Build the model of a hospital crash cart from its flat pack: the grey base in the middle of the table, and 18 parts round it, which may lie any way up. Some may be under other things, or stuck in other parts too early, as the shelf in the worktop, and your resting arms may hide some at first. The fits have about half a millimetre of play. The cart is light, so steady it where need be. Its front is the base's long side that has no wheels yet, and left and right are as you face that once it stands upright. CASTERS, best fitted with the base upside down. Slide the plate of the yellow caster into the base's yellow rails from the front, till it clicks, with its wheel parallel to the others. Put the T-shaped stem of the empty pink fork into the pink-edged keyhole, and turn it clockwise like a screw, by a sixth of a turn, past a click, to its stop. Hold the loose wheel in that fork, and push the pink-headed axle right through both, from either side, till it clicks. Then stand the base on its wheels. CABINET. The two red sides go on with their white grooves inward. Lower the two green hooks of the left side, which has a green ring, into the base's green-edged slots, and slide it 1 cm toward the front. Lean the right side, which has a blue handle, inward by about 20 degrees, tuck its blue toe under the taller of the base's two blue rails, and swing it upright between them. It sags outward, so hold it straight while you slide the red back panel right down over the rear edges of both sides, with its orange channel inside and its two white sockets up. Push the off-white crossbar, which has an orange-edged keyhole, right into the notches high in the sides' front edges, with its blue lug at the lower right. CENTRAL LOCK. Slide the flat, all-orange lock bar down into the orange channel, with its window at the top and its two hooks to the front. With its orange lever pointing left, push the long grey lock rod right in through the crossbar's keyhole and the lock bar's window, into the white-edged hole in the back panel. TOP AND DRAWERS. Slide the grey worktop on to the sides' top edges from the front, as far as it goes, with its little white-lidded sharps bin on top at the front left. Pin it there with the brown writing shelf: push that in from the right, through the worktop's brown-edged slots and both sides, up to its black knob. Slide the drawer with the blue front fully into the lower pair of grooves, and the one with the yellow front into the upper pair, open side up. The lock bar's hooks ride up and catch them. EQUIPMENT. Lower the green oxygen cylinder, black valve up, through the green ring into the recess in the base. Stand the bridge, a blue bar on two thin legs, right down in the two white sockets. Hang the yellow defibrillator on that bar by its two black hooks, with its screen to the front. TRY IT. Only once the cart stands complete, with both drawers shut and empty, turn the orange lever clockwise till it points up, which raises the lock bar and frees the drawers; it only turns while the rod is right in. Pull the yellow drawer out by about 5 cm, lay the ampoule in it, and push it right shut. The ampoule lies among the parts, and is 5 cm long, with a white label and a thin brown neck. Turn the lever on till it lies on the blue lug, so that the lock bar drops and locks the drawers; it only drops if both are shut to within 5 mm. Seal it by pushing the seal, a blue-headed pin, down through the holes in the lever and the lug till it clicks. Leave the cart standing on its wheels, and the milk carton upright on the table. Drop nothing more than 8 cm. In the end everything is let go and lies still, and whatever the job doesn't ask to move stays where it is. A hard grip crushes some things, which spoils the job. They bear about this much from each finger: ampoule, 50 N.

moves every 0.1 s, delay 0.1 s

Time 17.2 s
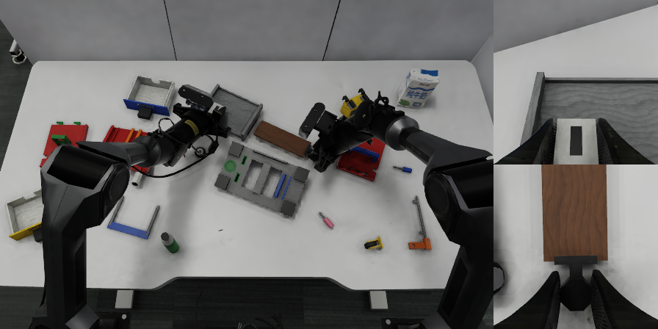C564 R539704356465592517548502588021 L481698386541550576588501452028

R498465480504498500490 L500486500
R490473470503495500490 L500480501500499499490
R483481464502492500490 L502474503502499498490
R481488467502492500490 L503473504503498497490
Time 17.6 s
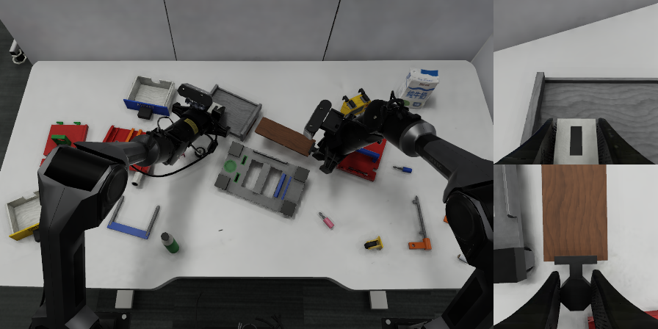C564 R538692350465591520546498589021 L480697386540552575588501453028

R480493466502491500490 L505473507505497496490
R479494466503490500490 L505474509506495495490
R478494467503490500490 L506474510507494495490
R478494465504490501490 L505474511508492494490
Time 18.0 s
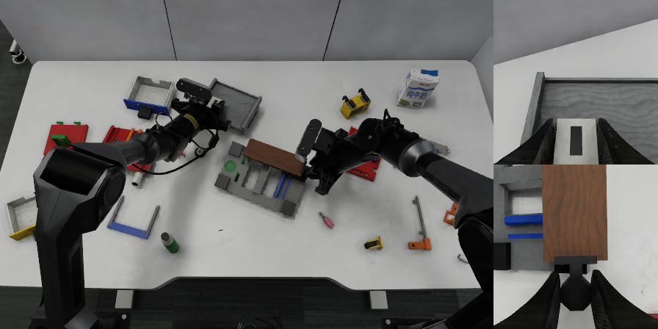C564 R533690337463592516537498593021 L480693387538550578590500457028

R480495464504490501490 L504472513509491494490
R481496461504489501490 L503472514509490494490
R486497474503492501490 L503476511508493495490
R488497473503492501490 L501480509507491496490
